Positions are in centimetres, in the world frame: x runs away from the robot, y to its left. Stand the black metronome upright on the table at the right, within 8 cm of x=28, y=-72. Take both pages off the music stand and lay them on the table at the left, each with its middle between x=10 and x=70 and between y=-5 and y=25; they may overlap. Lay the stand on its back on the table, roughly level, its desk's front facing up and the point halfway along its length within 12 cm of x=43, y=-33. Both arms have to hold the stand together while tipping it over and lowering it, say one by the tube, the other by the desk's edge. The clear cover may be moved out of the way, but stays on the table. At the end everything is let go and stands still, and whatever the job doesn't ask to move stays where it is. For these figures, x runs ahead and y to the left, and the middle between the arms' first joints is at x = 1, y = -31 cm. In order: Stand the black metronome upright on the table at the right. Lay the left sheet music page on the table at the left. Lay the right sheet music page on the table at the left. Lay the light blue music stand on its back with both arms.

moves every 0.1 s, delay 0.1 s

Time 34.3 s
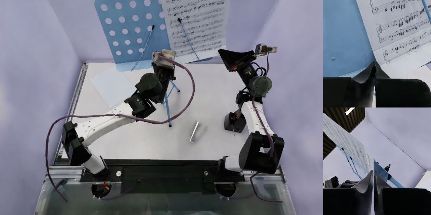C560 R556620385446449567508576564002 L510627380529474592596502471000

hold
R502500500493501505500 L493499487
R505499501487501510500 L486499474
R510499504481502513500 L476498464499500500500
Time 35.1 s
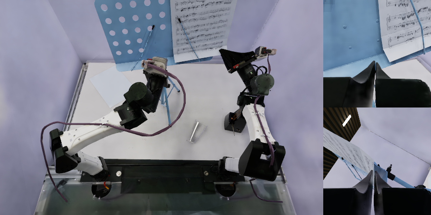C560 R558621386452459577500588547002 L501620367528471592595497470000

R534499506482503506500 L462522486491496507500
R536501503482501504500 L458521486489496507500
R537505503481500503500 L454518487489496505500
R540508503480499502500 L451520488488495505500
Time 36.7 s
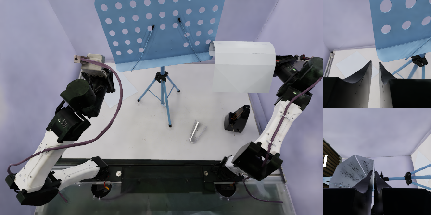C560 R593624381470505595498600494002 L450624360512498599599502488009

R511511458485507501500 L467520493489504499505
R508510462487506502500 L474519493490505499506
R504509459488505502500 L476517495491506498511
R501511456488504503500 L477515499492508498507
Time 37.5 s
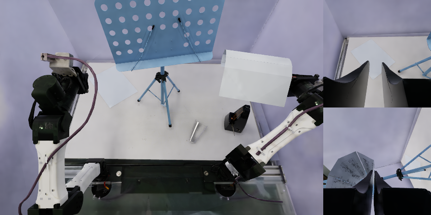C560 R602626360488526596495596474002 L425629361505509599600500495024

R498505478495500503500 L470513512494507500510
R496507488497497504500 L473512513494508500509
R495506495499496504500 L474511511495508500507
R496502498501496504500 L482509508496508500500
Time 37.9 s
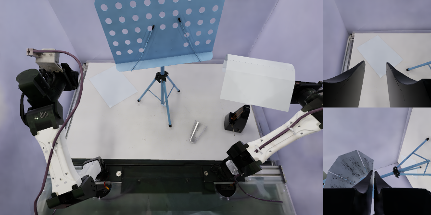C560 R602627354491531595494595468002 L411633366503515599600499497036

R497499498502497503500 L486505503498507500509
R498498499502497502500 L489503502498506500509
R499499499502498502500 L488503502498505500506
L488505502498504500500
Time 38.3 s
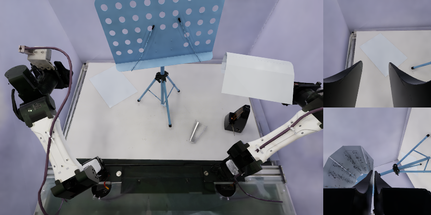C560 R601628353488531594493595468002 L404634369505518598600499495045

L491507501498504499500
L493506500498503499500
L495504499498503499500
L495503499498502499500
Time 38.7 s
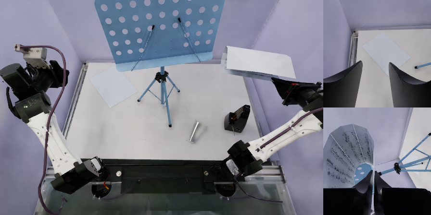C560 R601627353487530595492595469002 L399635371506519598600499494045

L494504499
L494505499498502498500
L496505498498502498500
L499505497498502498500
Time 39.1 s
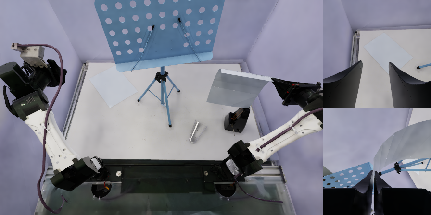C560 R601628353487530595492595469002 L397635371506520598600500494045

L502504496498502498500
L503503496
L503503496
L502504496
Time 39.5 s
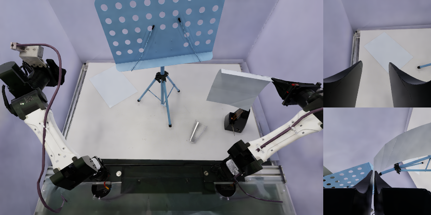C560 R601628353487530595492595469002 L396635372506520598600500493045

L502505497
L501503498
L502502499
hold
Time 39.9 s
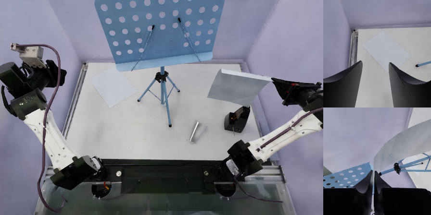C560 R601628353487530595492595469002 L397636371508521597600498492045

hold
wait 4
R485497499500498500500
R470495498500496500500
R457492496501494500500
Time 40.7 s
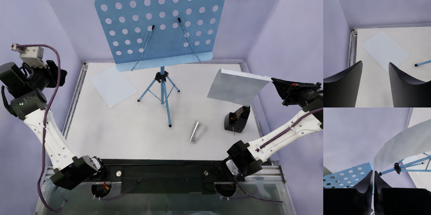C560 R599627353487530595492595469002 L397636371509521597600498492045

R461492497501494499500
R463495497501494500500
R465499500500495500500
R461502501499494501500
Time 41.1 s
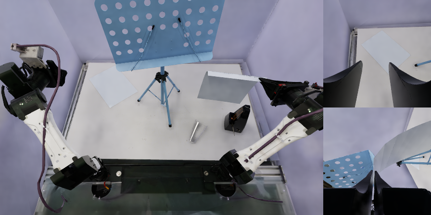C560 R586625351481528594496596471002 L397636371509521597600498492045

R468499501499496500500
R470500498500498500500
R472505497500499500500
R466510496500499501500
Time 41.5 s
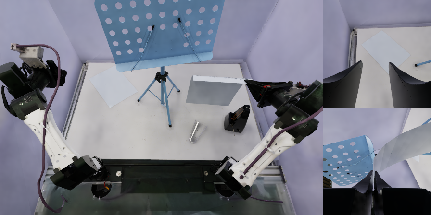C560 R573625349474528592498596471002 L397636371509521597600498492045

R478506499
R478504499501502500500
R478504500502503499500
R482508504
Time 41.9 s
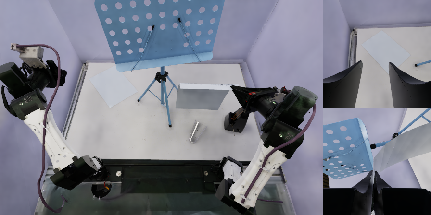C560 R561628345469527591500596471002 L397636371509521597600498492045

R483507504500504500500
R487503506502507499500
R481505505502505499500
R481504504503506500500
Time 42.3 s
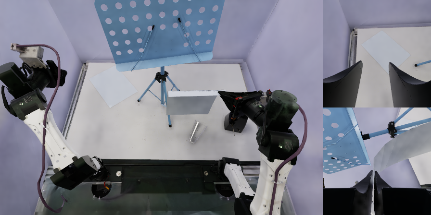C560 R550633342462529588502595469002 L397636371509521597600498492045

R485502507503510500500
R486501509504512500500
R482502509504512501500
R479504509504513501500
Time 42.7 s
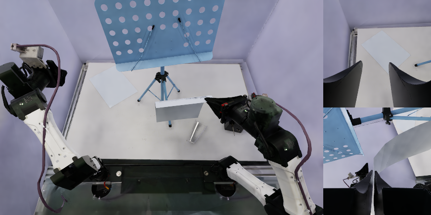C560 R538637338456531584506595468002 L397636371509521597600498492045

R490500512504513502500
R487498516504513502500
R480500521503512502500
R465503516502507501500
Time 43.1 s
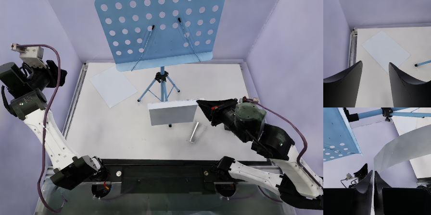C560 R532639337459529586504595470002 L397636371509521597600498492045

R456507513501503500500
R456506512502503501500
R456503510502503502500
R469499508503503503500
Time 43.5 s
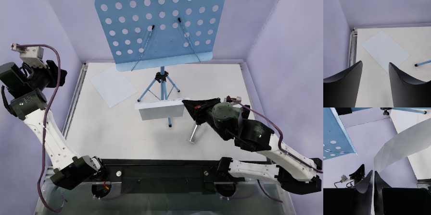C560 R519643340458531585506595469002 L397636371508521597600498492045

R468499506503502503500
R466500505503501503500
R458502502503500502500
R467501502502500502500
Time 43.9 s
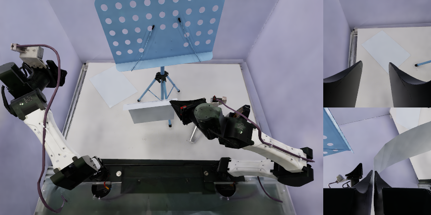C560 R507645341457531585507595469002 L397636371508521597600498492045

R467502503502500502500
R464503503502500502500
R458502501503499503500
R467500501503499503500
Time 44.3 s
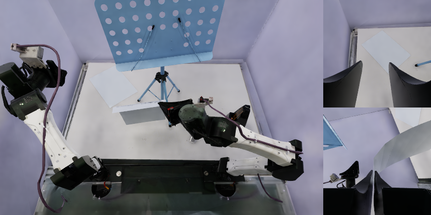C560 R496650341455532583509595469002 L397636371508521597600498492045

R467500503503499503500
R466498504503499504500
R458503505503497503500
R452508507503496502500
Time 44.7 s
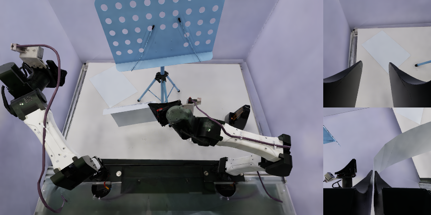C560 R486653343453531583509595469002 L397636371508521597600498492045

R451504508503495503500
R453499509504494505500
R455497514505494505500
R457497519506493505500
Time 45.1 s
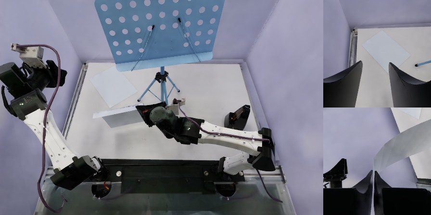C560 R472661345450533580511594469002 L397636371508521597600498492045

R458497524506494505500
R469492517506495505500
R470491518506494505500
R470490522506494505500
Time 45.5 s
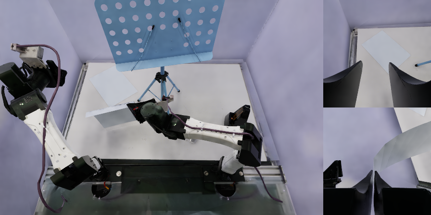C560 R462667351446531578512595470002 L397636371508521597600498492045

R465493530507494504500
R471496526506495503500
R468497522506494502500
R466493520505493503500
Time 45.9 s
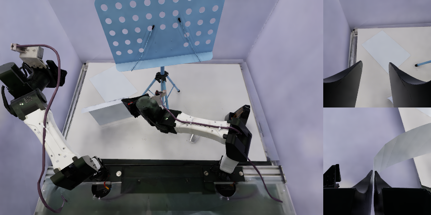C560 R455670359443529577512595472002 L397636371508521597600498492045

R459490525506493504500
R466492520505494504500
R468497522505495502500
R467497522505494502500
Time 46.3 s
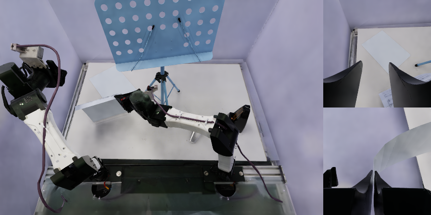C560 R445672366438528574512596474002 L397636371508521597600498492045

R461494526505494503500
R468495522505495502500
R468501520505495501500
R467504519504494501500
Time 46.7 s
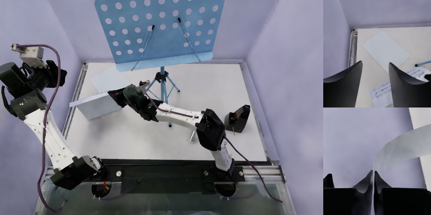C560 R435674373435526571511596475002 L397636371508521597600498492045

R469502516504494501500
R475513511503495500500
R482522503502495499500
R491527491502496499500
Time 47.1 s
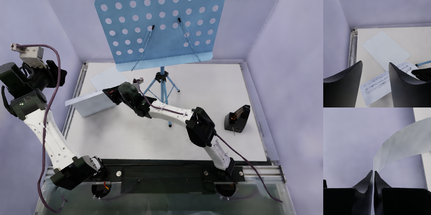C560 R427680378431526568512596476002 L397636371508521597600498492045

R499528482503497500500
R504524481503498500500
R507517474503499501500
R505495469505499505500
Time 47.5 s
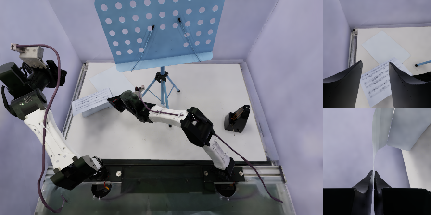C560 R430699375432534565520594471002 L397636371508521597600498492045

R506487466506499507500
R507488466505500508500
R509493470504501508500
R510500473504502507500
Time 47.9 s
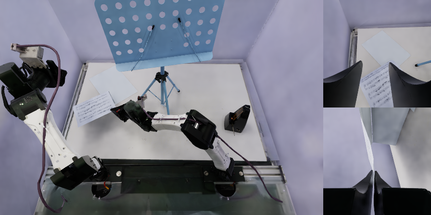C560 R433705365431535563521594472002 L397636371508521597600498492045

R509504475503502507500
R508505475503503507500
R507503476503503508500
R505504479503503508500
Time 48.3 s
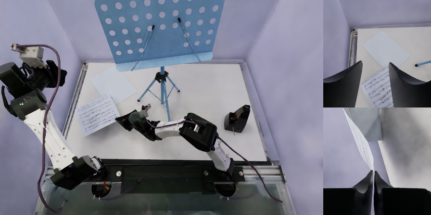C560 R438718356431537563523593470002 L397636371508521597600498492045

R503504483503502508500
R502504487503502507500
R500503491503503506500
R499508492503502504500
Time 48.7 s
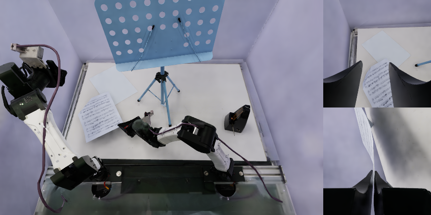C560 R440721352430534563519594471002 L397636371508521597600498492045

R498512493502502503500
R499516494
R500515494
R499512494
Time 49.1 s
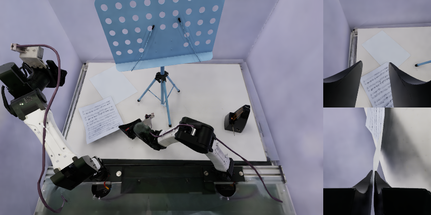C560 R441724350430533563517594471002 L397636371508521597600498492045

R498510494
R498509494
R499511494
R499511494
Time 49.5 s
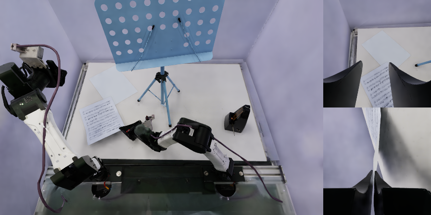C560 R441727350430532563517594471002 L397636371508521597600498492045

R498508495
R498505496
R498503496
R498502497
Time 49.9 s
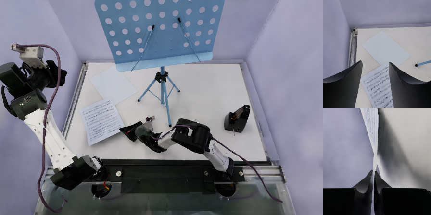C560 R441728349430532564517594471002 L397636371508521597600498492045

R498503496
R498504496
R498504496
R499503498
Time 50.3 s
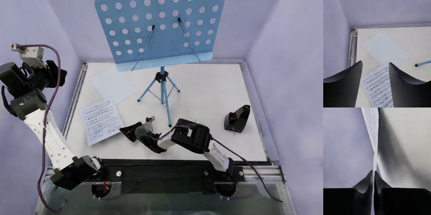C560 R441728348430531564516595472002 L397636371508521597600498492045

hold
R500498502
R500498502
hold
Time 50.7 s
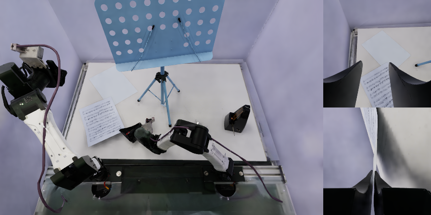C560 R441729348430531565516595472002 L397636371508521597600498492045

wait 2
R500499501500500500518
R500499501500500500518
R500499501500500500515
hold
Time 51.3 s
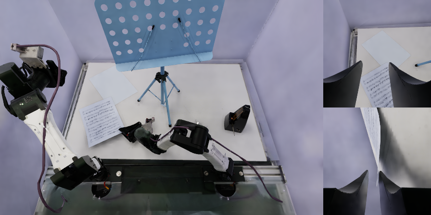C560 R441729348430531565516595472018 L397636371508521597600498492045

hold
hold
hold
R510492492
R520484484
